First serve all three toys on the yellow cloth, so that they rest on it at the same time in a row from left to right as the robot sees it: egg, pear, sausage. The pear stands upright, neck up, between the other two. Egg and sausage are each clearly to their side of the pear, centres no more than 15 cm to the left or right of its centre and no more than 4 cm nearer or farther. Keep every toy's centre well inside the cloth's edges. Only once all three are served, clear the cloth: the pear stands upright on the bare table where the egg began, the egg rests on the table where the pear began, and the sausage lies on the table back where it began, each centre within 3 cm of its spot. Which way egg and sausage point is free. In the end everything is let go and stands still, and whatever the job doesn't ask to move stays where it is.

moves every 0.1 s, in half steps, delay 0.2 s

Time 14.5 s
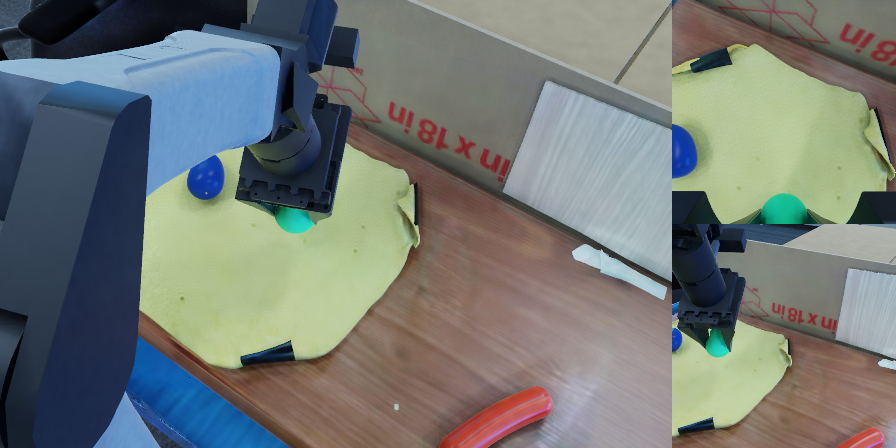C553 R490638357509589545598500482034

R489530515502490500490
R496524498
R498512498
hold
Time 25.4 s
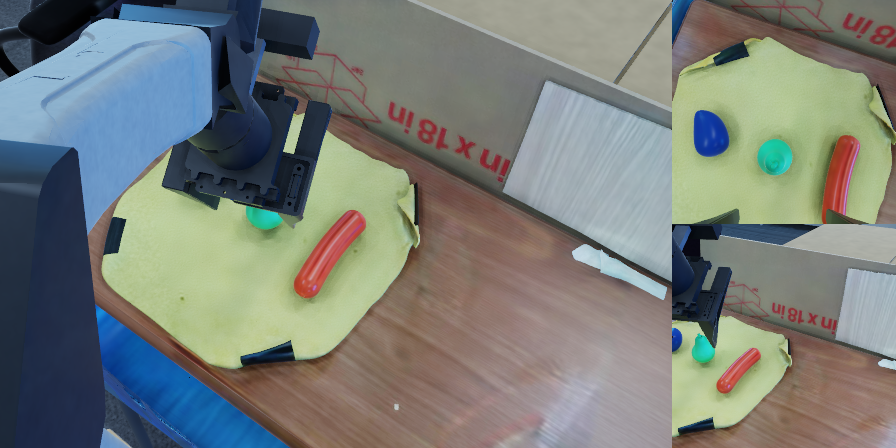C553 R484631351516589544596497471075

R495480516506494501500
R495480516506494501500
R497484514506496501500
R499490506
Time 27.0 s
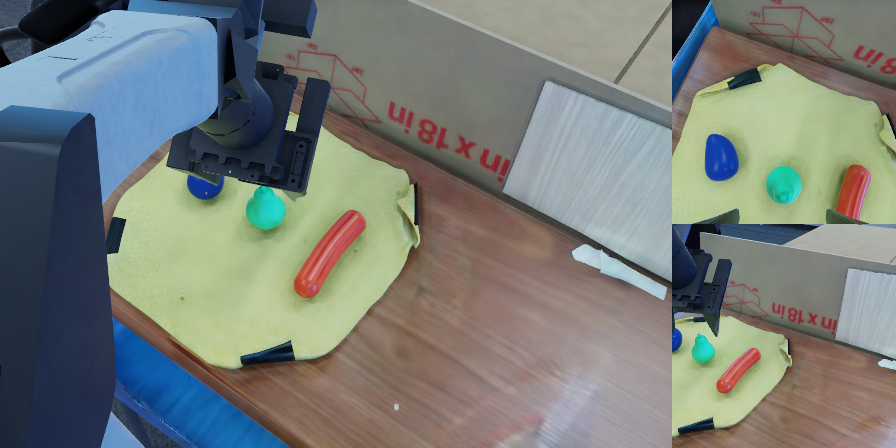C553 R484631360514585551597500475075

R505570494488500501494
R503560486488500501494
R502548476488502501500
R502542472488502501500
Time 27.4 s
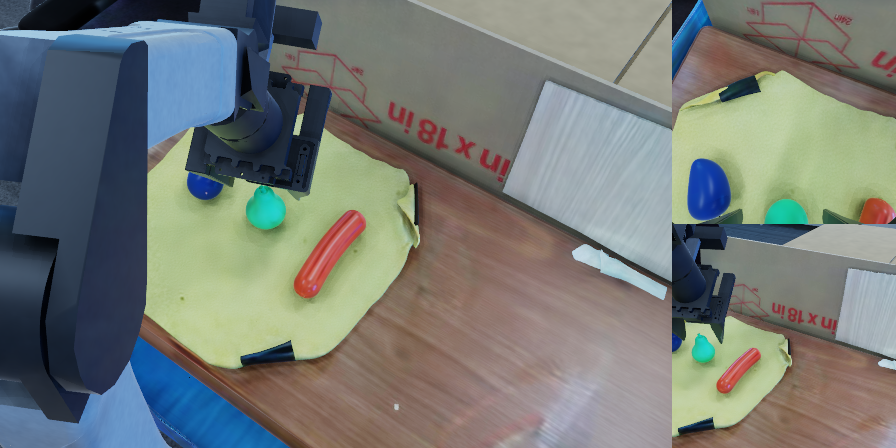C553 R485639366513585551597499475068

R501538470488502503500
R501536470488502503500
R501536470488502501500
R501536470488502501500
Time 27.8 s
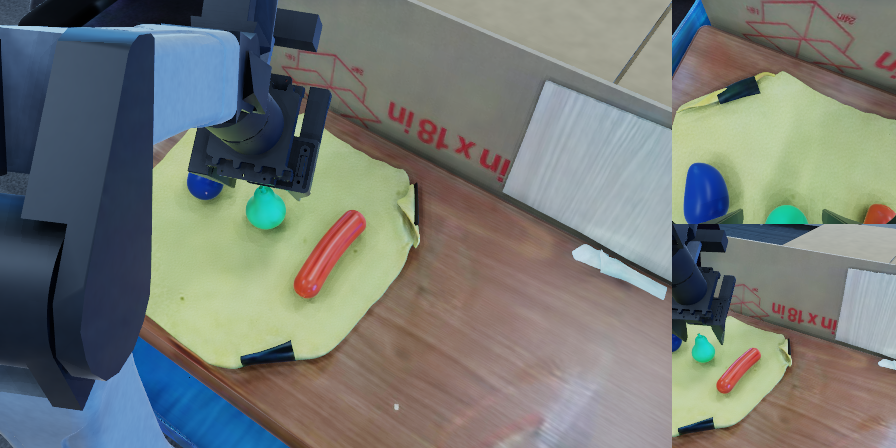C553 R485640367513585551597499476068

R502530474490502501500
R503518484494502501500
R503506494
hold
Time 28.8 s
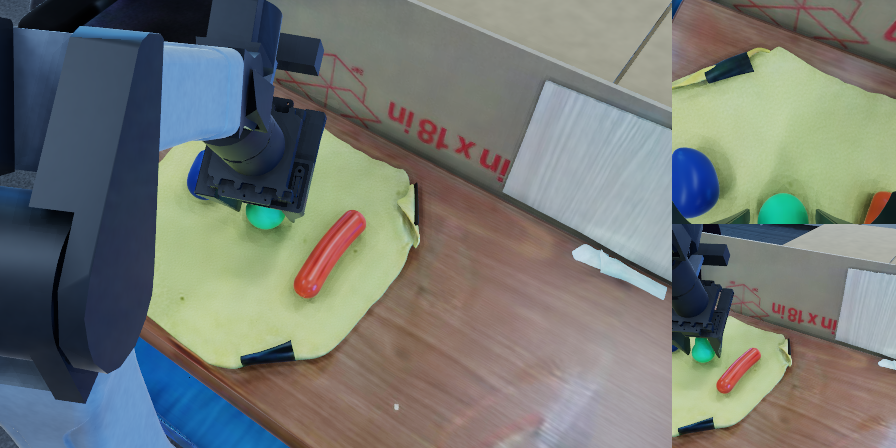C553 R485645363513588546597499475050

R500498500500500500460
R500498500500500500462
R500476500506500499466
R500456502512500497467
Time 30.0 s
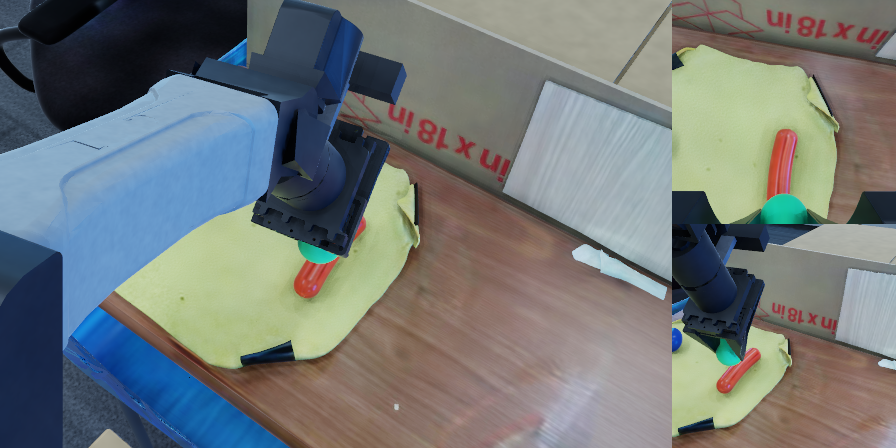C553 R501633341524586545589499455035

R540546432498512502490
R523552464502506500490
R503540492
R498532496
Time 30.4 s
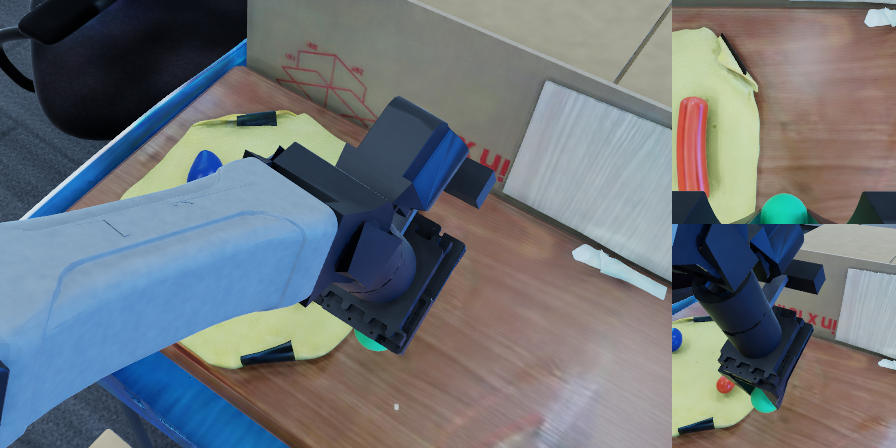C553 R513640325529588537581498441035

R496516500
R496504502
R498498504
R498496504
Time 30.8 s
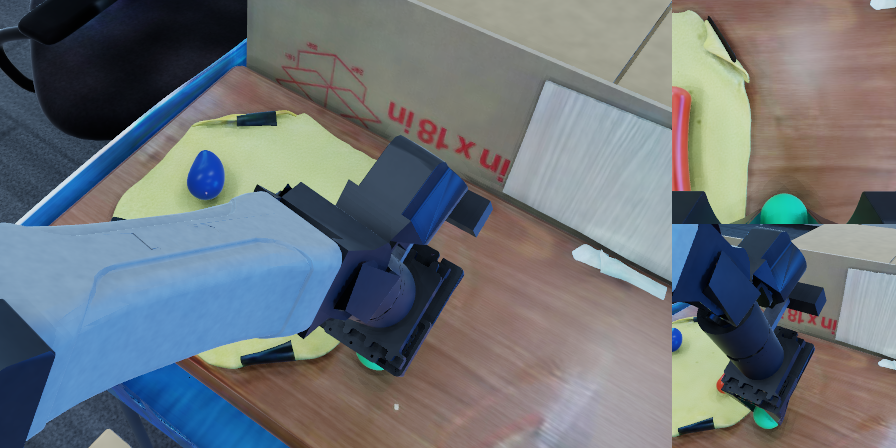C553 R513645323529588537581499441035

R498496504
R498496504
R500496504
R500496502
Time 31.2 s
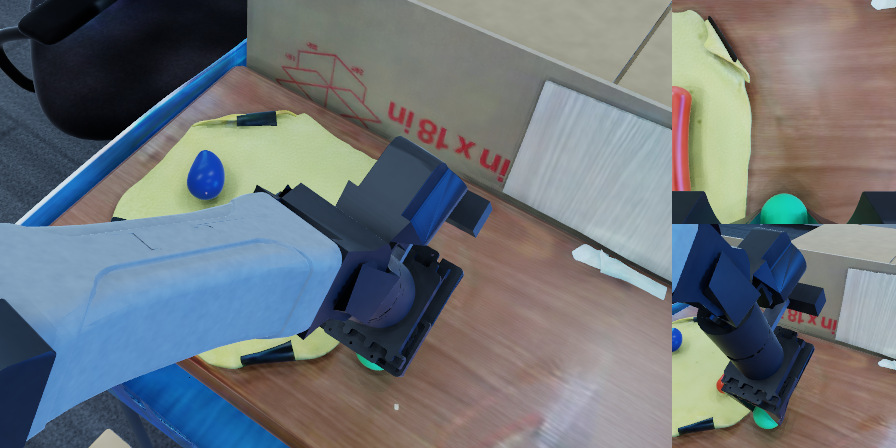C553 R513646324529588538581499441035

hold
hold
hold
hold
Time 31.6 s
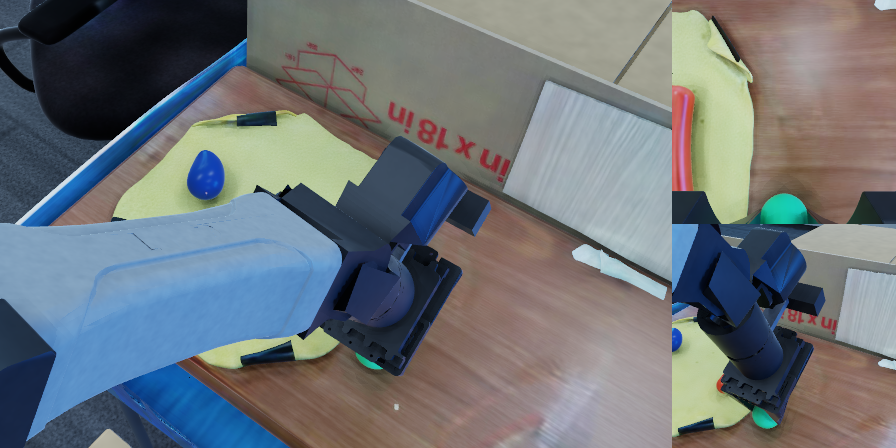C553 R512645324528588538581499442035

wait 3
R500496502500500500514
R500496502500500500514
R500496502500500500524
R500496502500500500510
R502472502509500493509
R502446502517500484500
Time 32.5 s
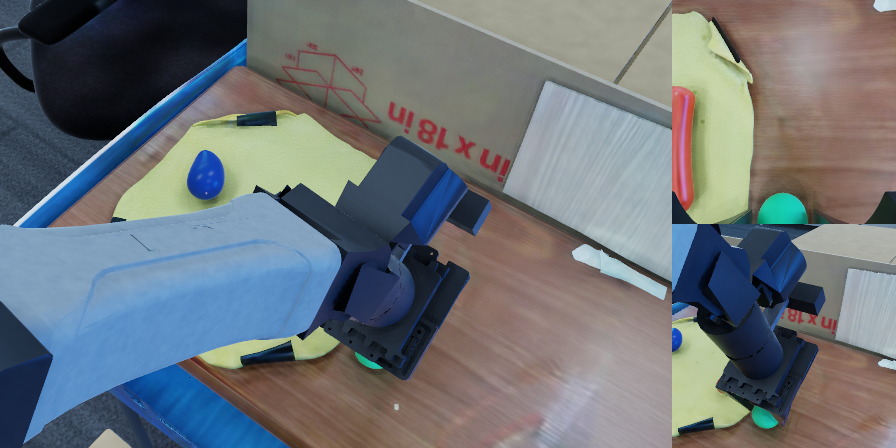C553 R512645324528588539581499442056

R486406519517492486516
R464386529509484493514
R438388570504474498505
R425388607508468495500
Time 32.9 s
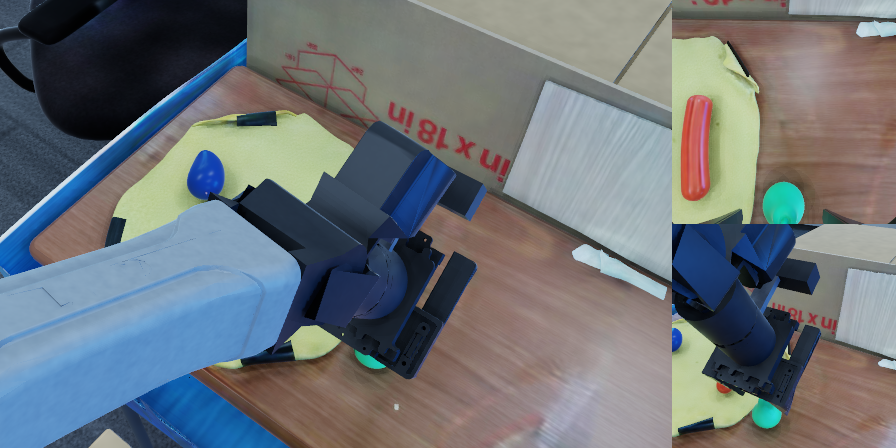C553 R510636323531585543582499443072

R404424617504468500500
R395458612496470502500
R389488610492472503500
R389500612492472501500
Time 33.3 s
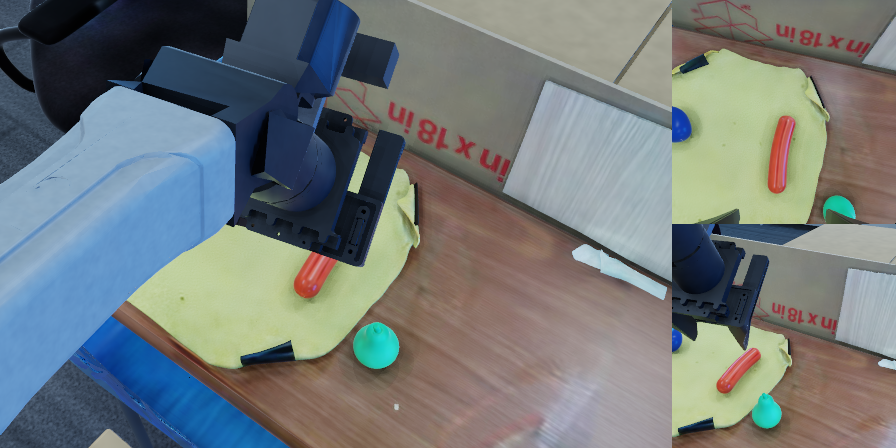C553 R495621339519584552594500465074

R397516607494474499500
R405528603496474498500
R432534576496478496500
R457536554496480496500
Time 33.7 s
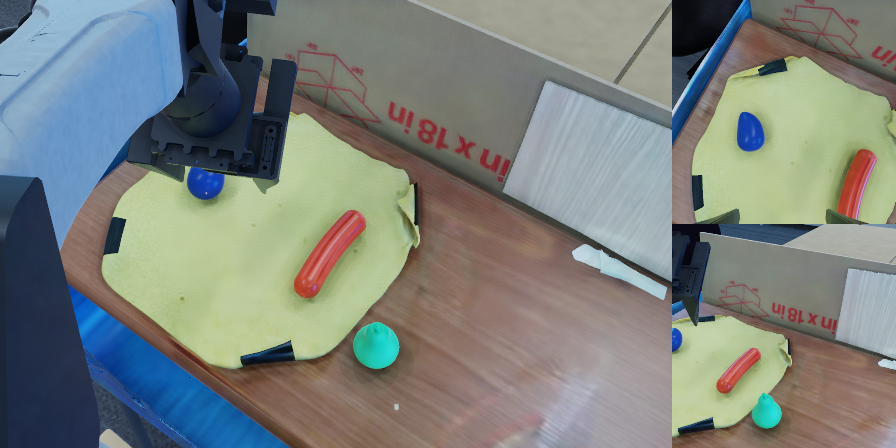C553 R475623356506587549599501486074

R481520532500488496500
R490504525502492498500
R492496519502494498500
R492496519
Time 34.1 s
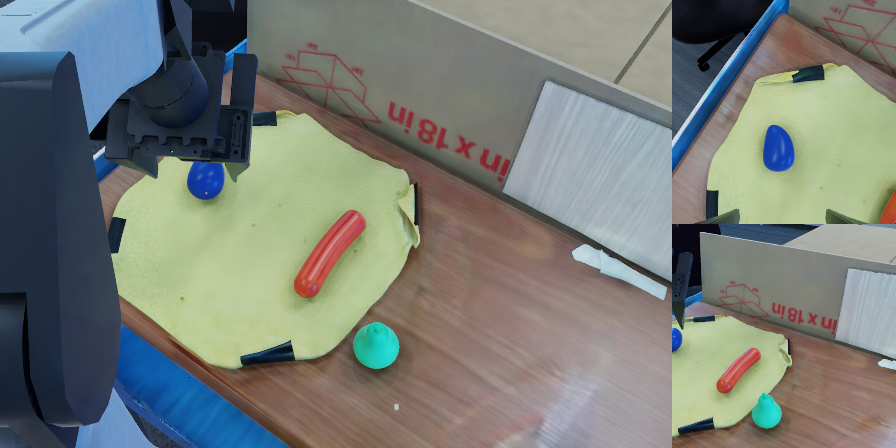C553 R469629362503588547600500494074

R494496519
R494496519
R495498512
R497500508
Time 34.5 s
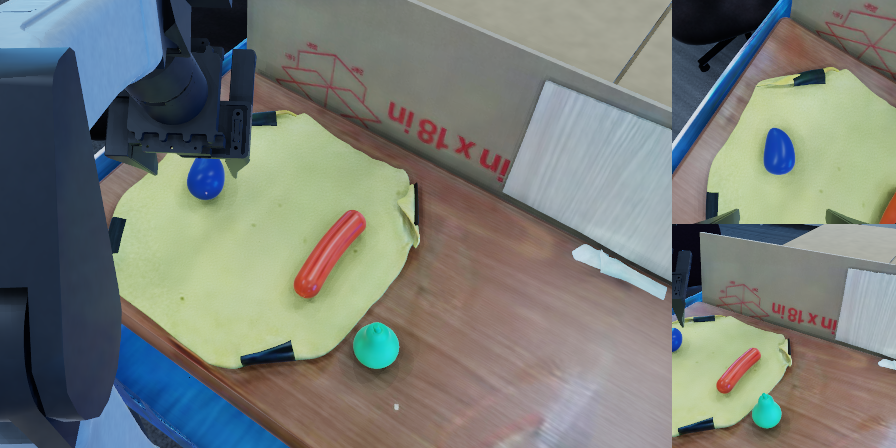C553 R469628363503588547600500496074

R498500504
hold
hold
hold
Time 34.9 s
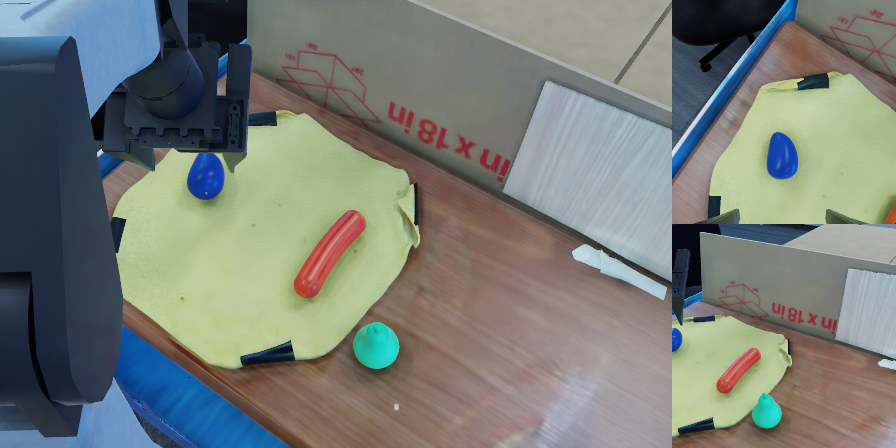C553 R468628364502588547600499497074

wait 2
R501518510
R504534520
R504558528
R506574528
R508576519
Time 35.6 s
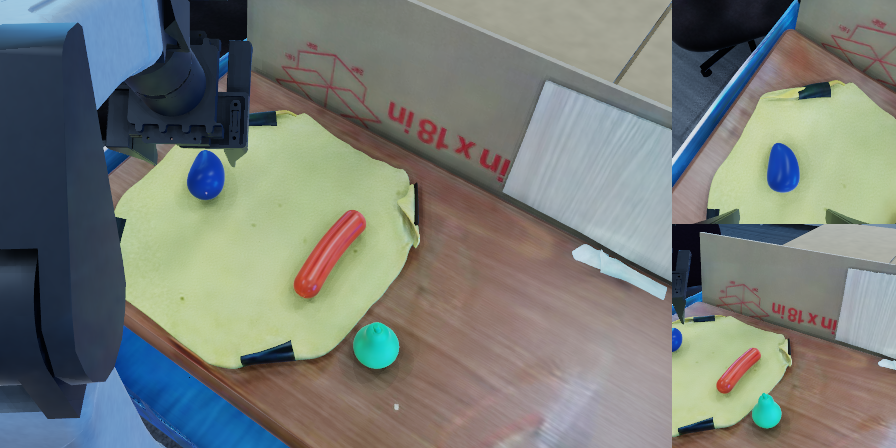C553 R468630368502587550600499497074

R509572509492500501500
R508556499492500501491
R505548492492500501491
R505536486492502501500
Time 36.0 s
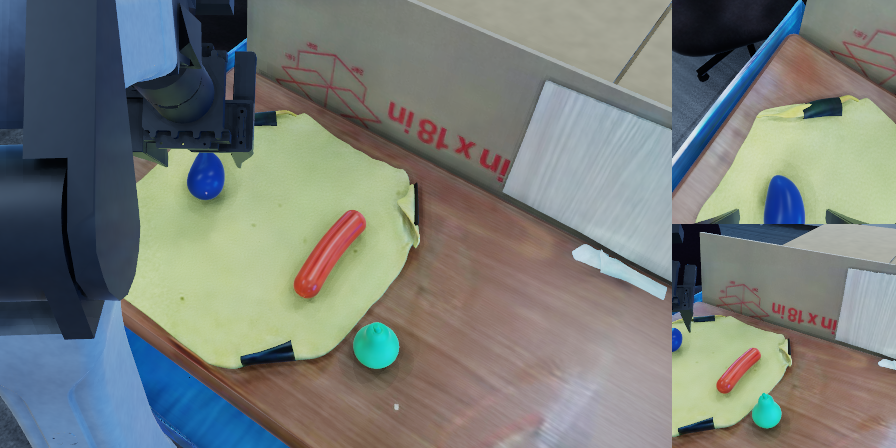C553 R467640375502586551600499498070

R506528481492502501500
R506522479492502501500
R506520479494502501500
R506520479494502501500
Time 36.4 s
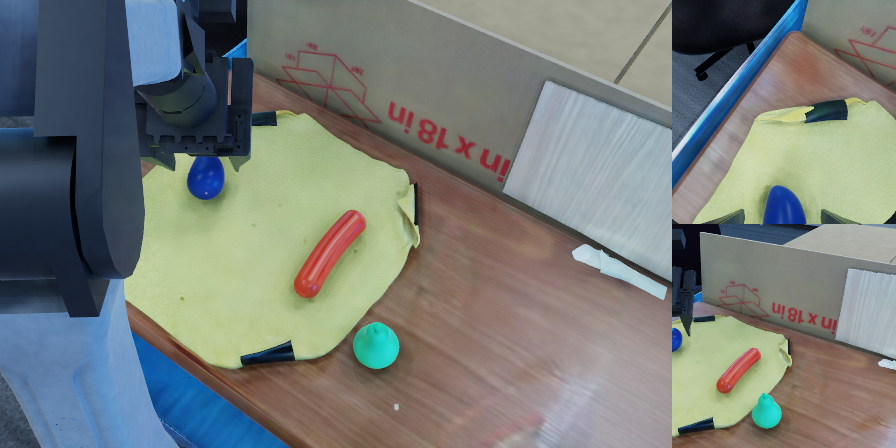C553 R467642376502586550600499498066

R506522479494502501500
R506520477492502501500
R505514484
R505506492
R503506494
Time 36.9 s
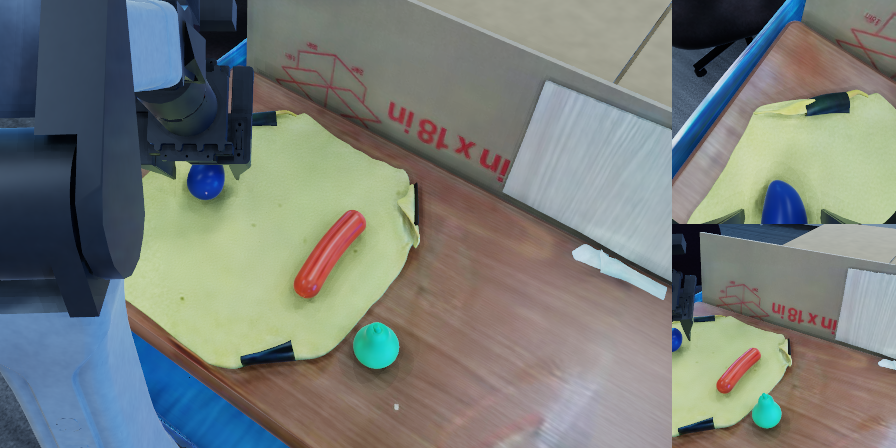C553 R468644375502587549600499498066

R501506494
R500504496
R500502496
hold
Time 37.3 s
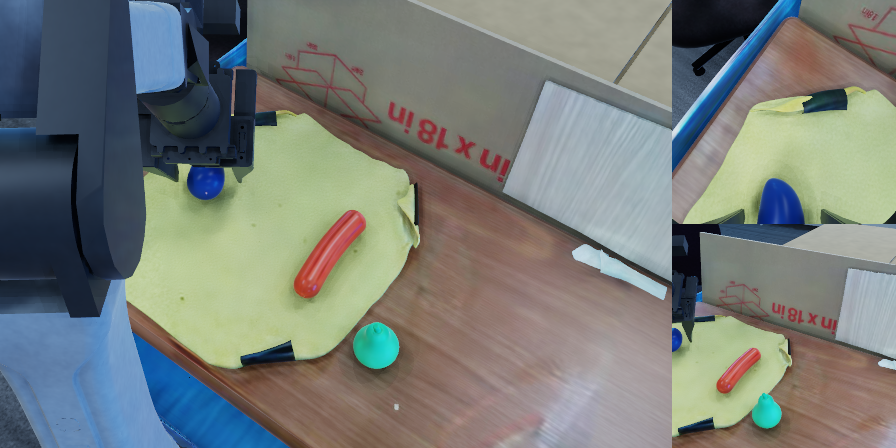C553 R468644374502588548600499497066

hold
hold
R500502500500500500481
R500502500500500500481
R500502500500500500483
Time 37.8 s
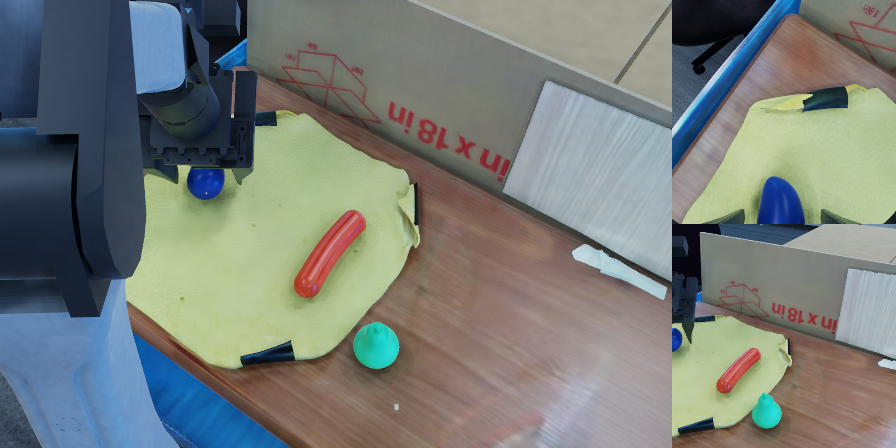C553 R468645374502588548600499497059

R500500500502500500494
R500498502502500500461
R500496502502500500464
R500474502508500499466
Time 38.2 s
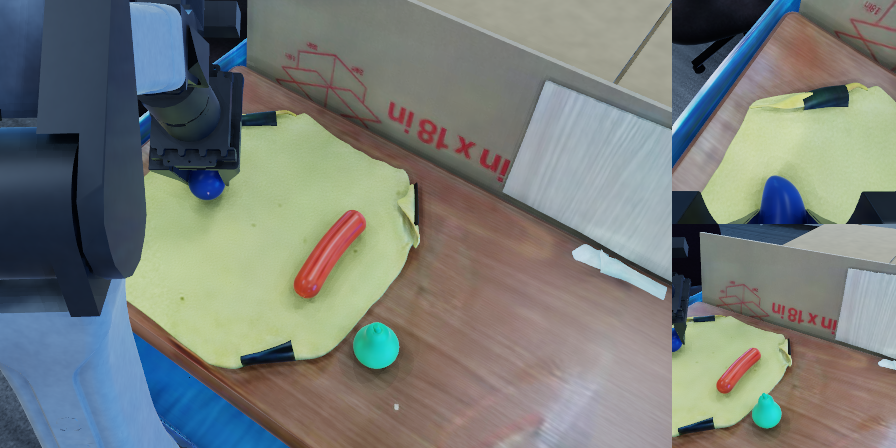C553 R468645374502588547600499498036

R500450502514500499466
R536428481516508499466
R573408463518516498490
R610414446514528499490
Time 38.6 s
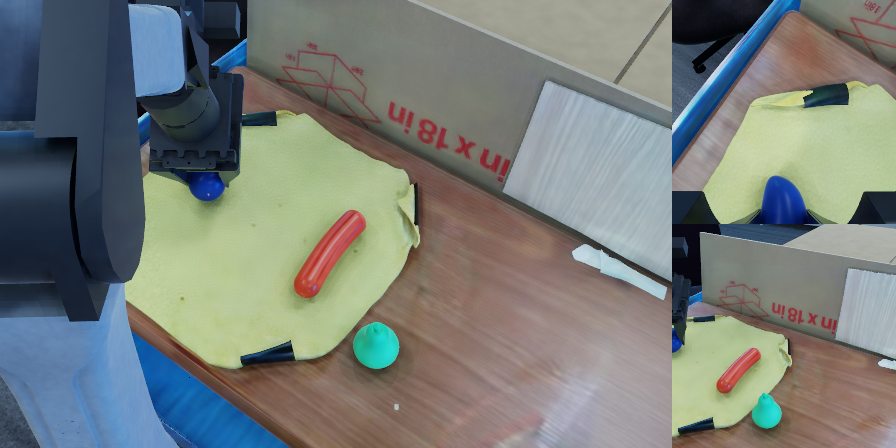C553 R468644372502588548600499497035

R625432439510532497490
R626460429504532498490
R624474425500534498490
R622484425500534498490
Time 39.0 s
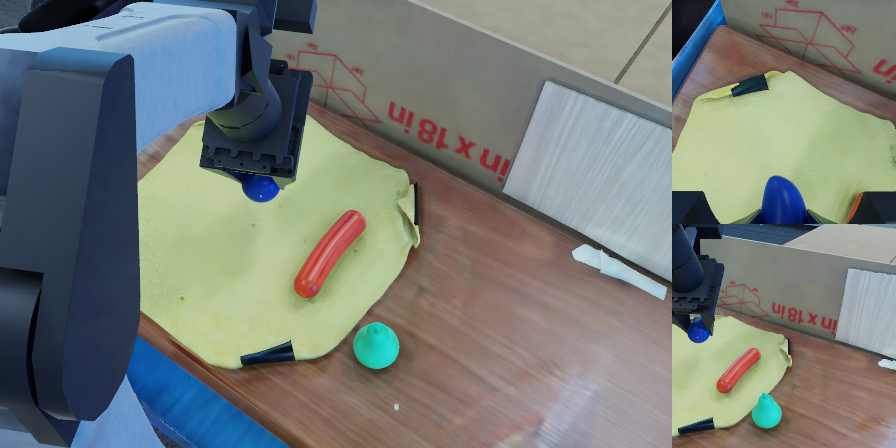C553 R487634362511586549598500479035

R622488429502534498490
R618502429502530500490
R614516432500526500490
R580536453502518498490
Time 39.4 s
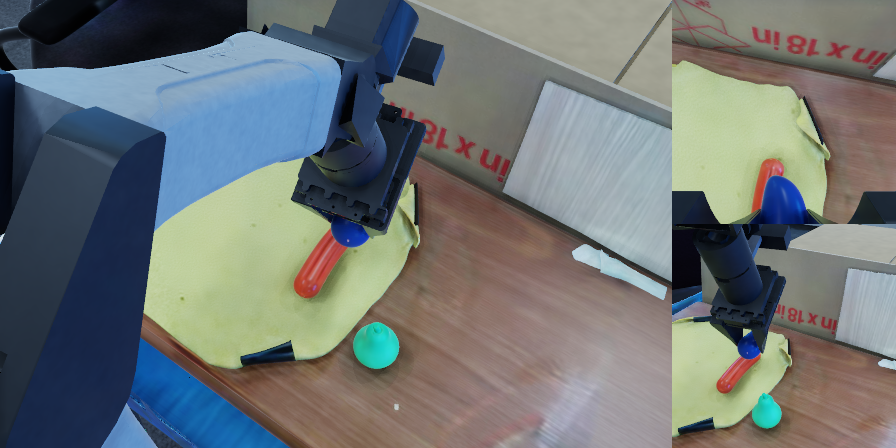C553 R510635349521588542590499456035

R550554476502512498490
R513554489
R500540496
R502516502
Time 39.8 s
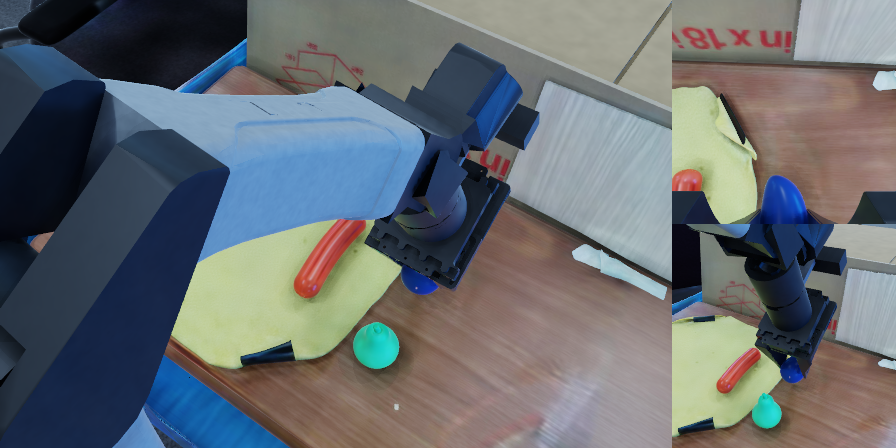C553 R524642340528588539583499444035

R505502506
R505496506
R503496506
R503496506
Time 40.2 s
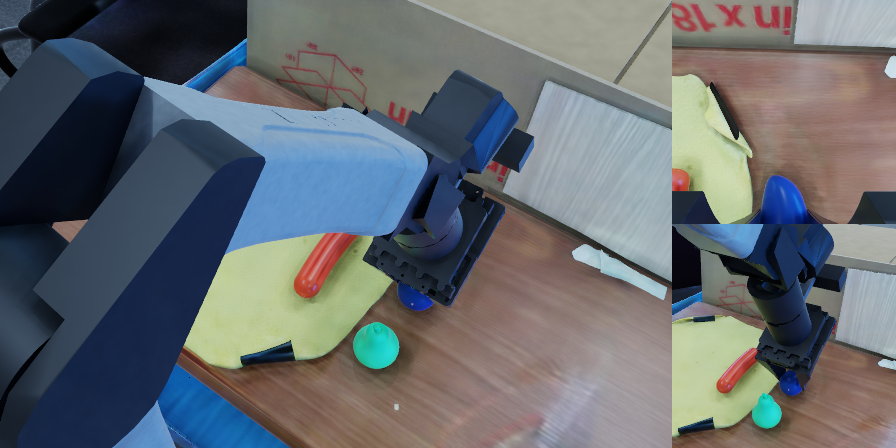C553 R523646339527588538582500443035

R502496504
R502496502
R502496502
R502498502
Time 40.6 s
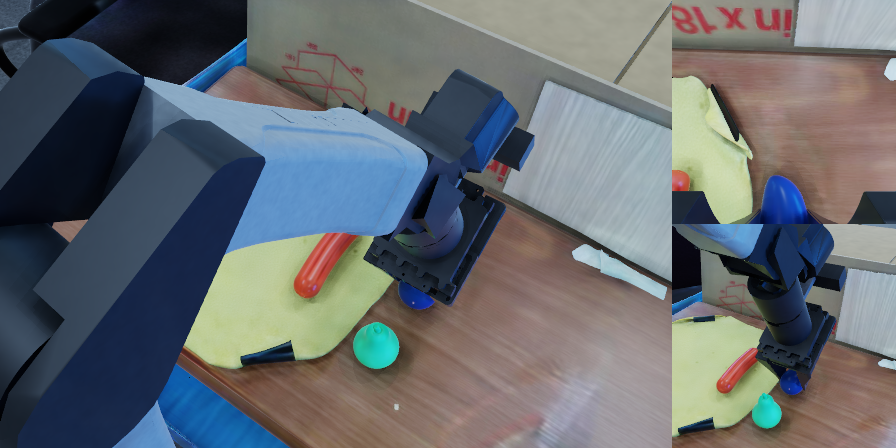C553 R523645340527588539583500444035

hold
hold
hold
hold
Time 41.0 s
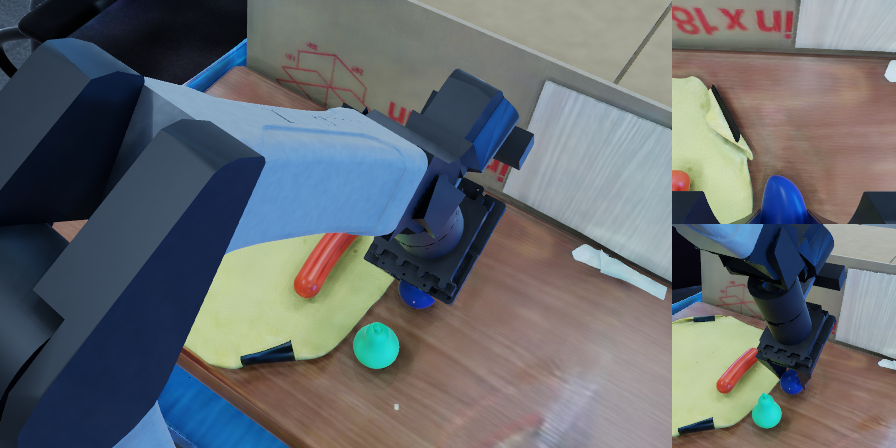C553 R524645340527588539583499444035

R500498502500502500514
R500496502500502500510
R500496502500500500520
R500496502500500500509
R500476502506500495510
R502458502509502491500
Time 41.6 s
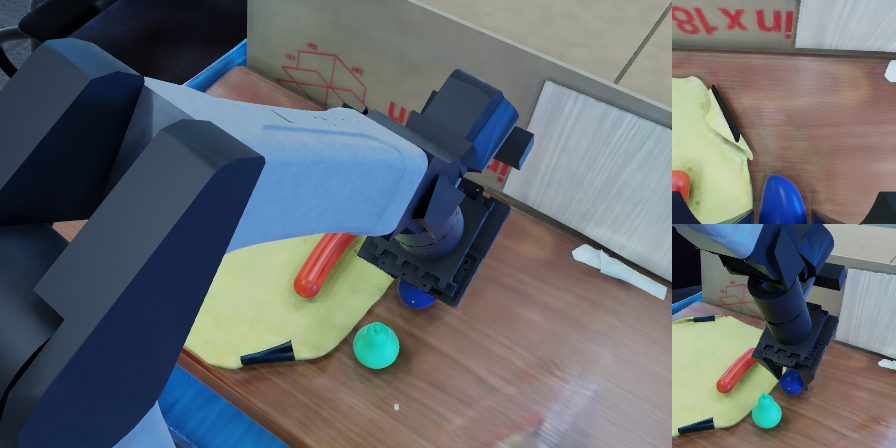C553 R524645340527588539583499444052

R480424504513500491519
R458396504513500491516
R421402511510498495506
R396414525506498495500
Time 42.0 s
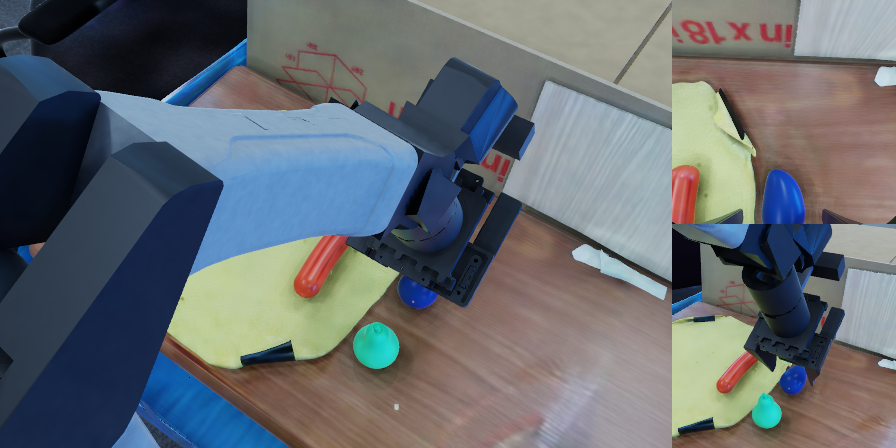C553 R522640339528586541583499444072

R394438529504500498500
R406454528504506498500
R440472521502510496500
R463484517500510496500
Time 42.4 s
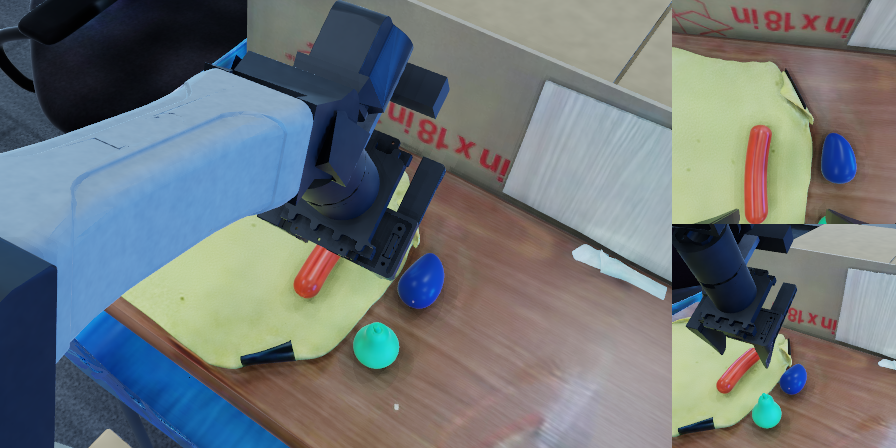C553 R503631340523588542587501451075

R489482513504512496500
R501480512504510496500
R505480510504506496500
R503480512504504496500
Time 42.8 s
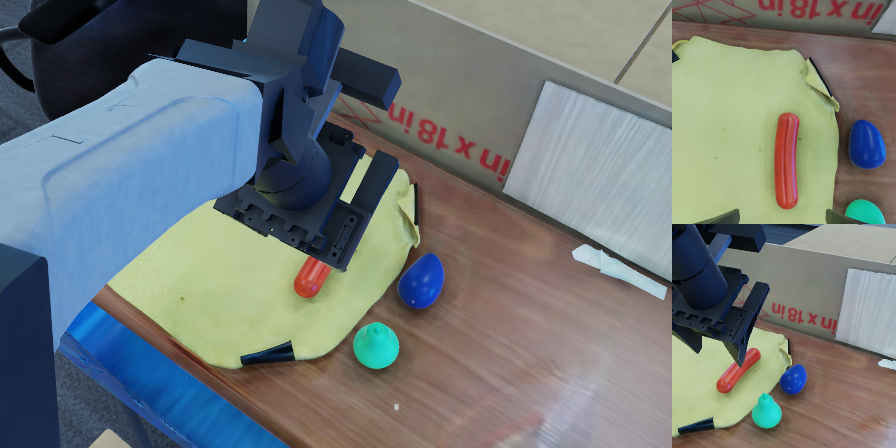C553 R496631341523589540586500449075

R503480512504504496500
R505480512504502496500
R505482512504502496500
R503490508
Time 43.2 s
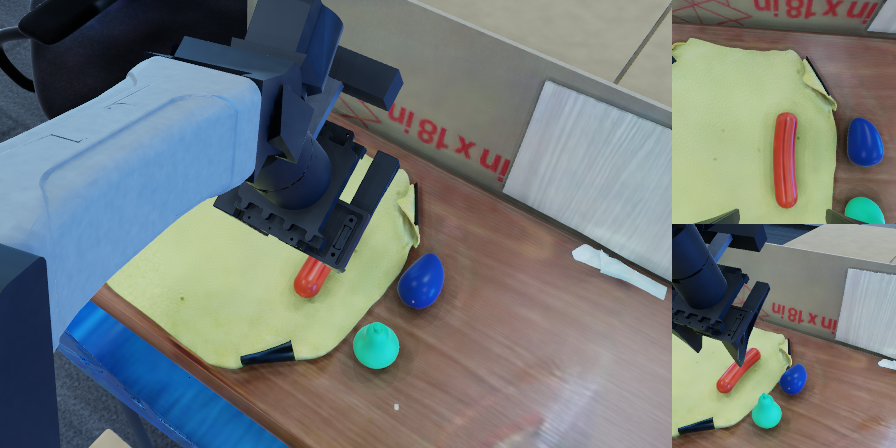C553 R496631341524589539585500448075

R500496502
hold
hold
hold
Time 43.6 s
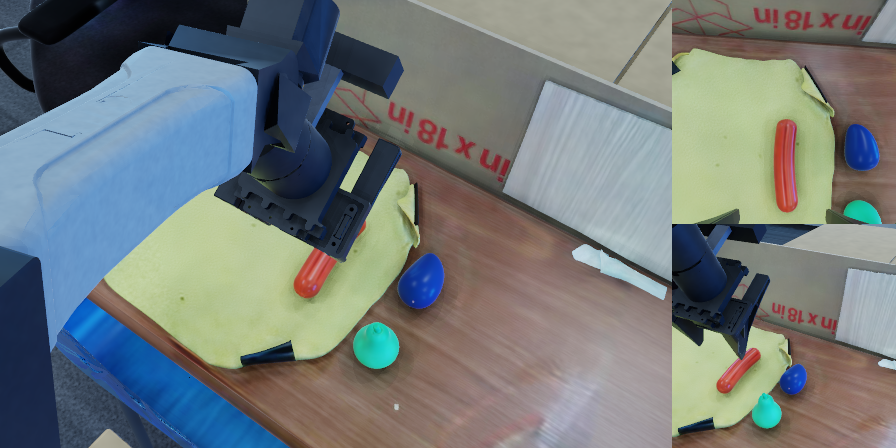C553 R496629342526588540585499447075

R507516507
R513532515
R520558522
R522580520
R519588506492496503500
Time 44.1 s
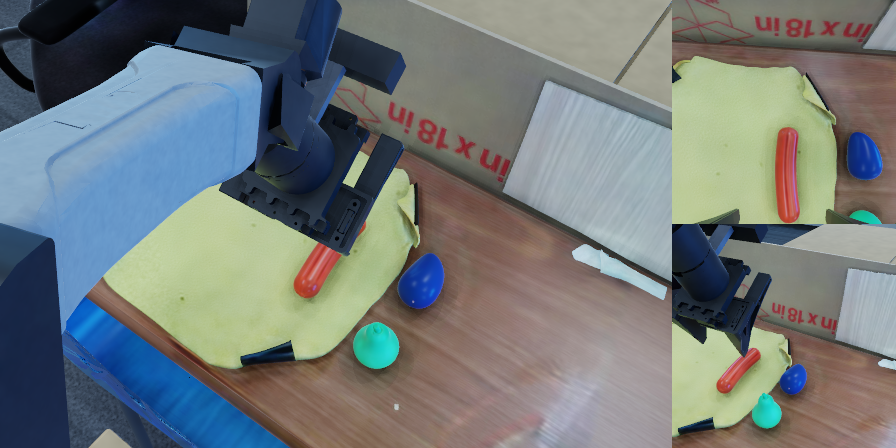C553 R498630346527586543585500447075

R513590493488496505500
R507572485488496505480
R503558486490498505480
R500544480490498505493
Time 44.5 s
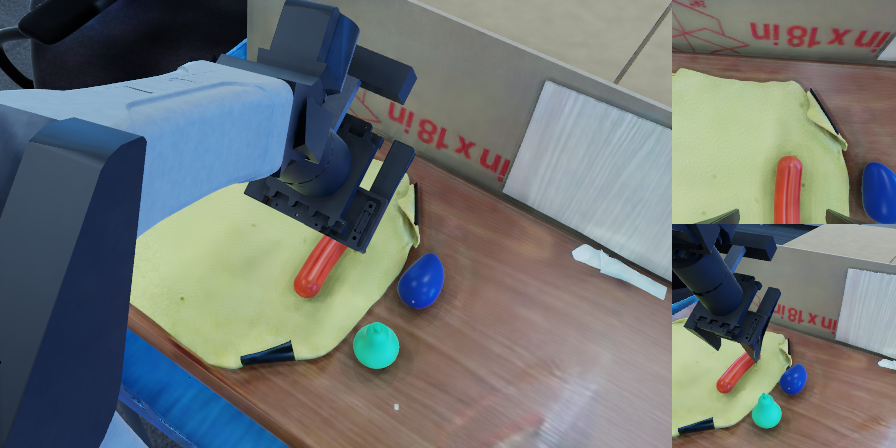C553 R501639352528585544585499447068

R498536478492498505507
R498532476492498505500
R498530476492498505500
R496530474492498505500
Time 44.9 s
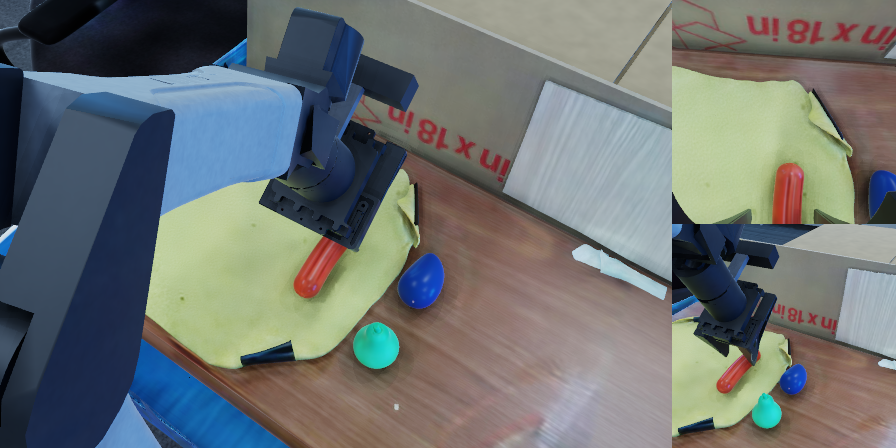C553 R502642353528586543585499447054

R496530474492498505500
R496526478492498505500
R497514490
R498504498
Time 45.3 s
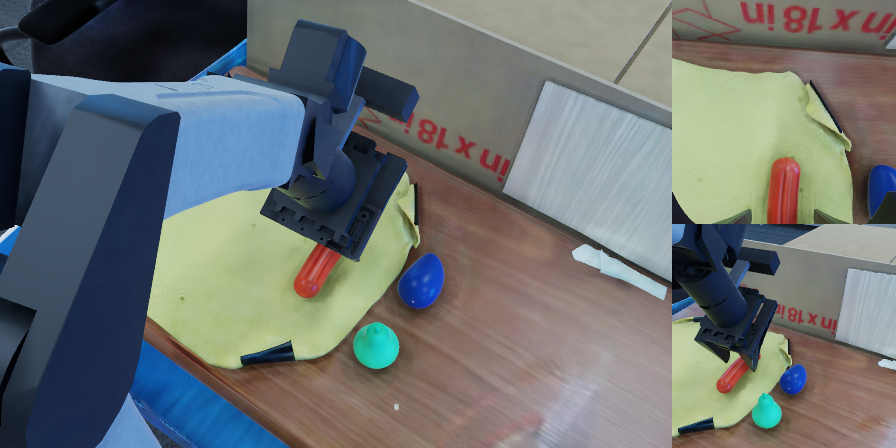C553 R502644351527587541585498447054

hold
hold
hold
R500502498500500500482
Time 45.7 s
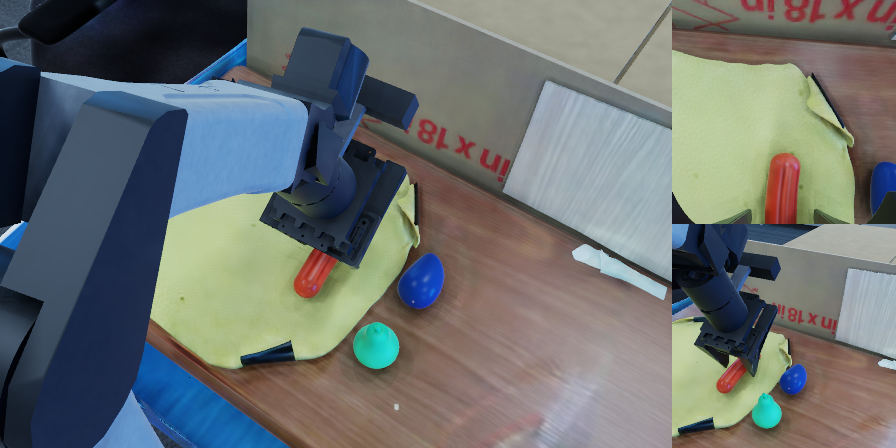C553 R502645350526588540585499448054

R500502498500500500482
R500500498500500500481
R500498502502500500494
R500496502502500500472
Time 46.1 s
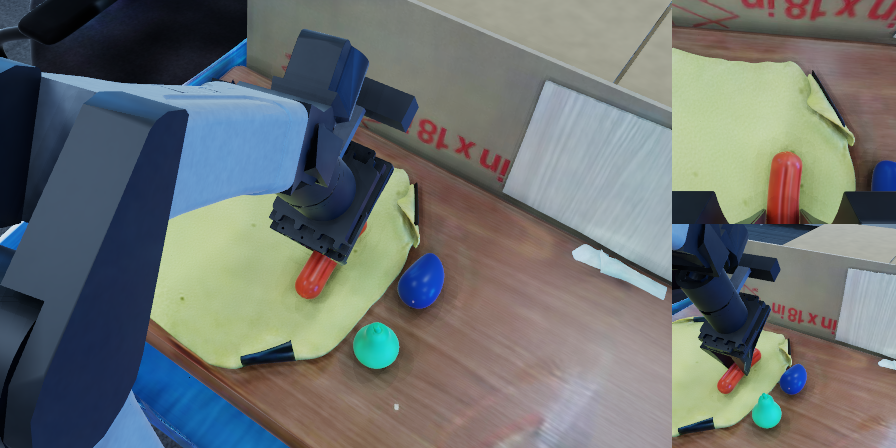C553 R502646350526588540585499448029

R500496502502500500476
R502472502508502497479
R502448502515502493479
R520408480517508492480
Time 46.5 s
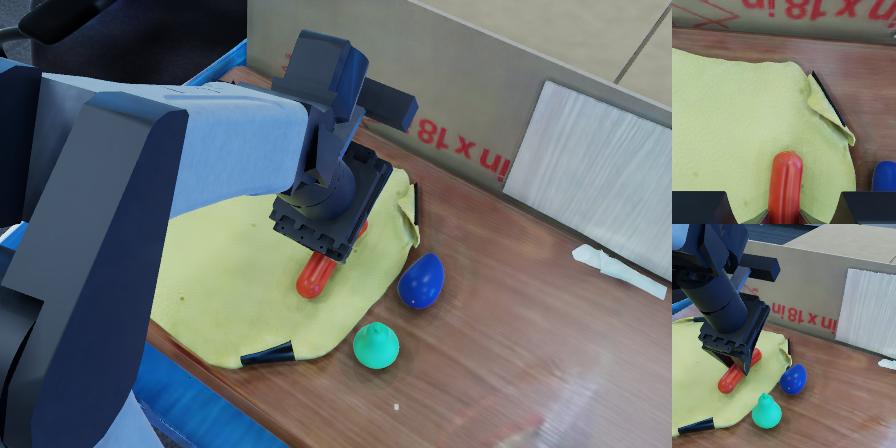C553 R502646350526588540585499448022

R540378456515516493490
R572384429511526493490
R594392428511528491490
R605418417509530491490
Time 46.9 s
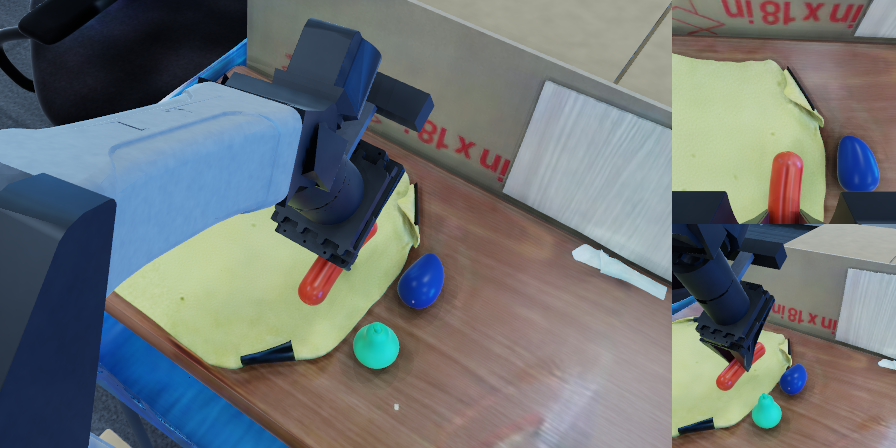C553 R504636342529587539582499442022

R606440406505528494490
R604468401504528496490
R602486403502526496490
R591520414502522498490
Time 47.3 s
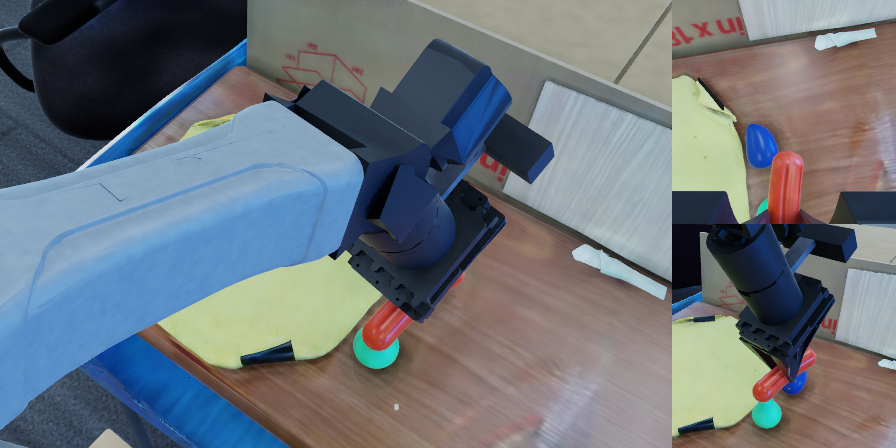C553 R521629323537588531566499425022

R584554422500520500490
R548580450498514502490
R513594469497512506490
R495572488499506506490
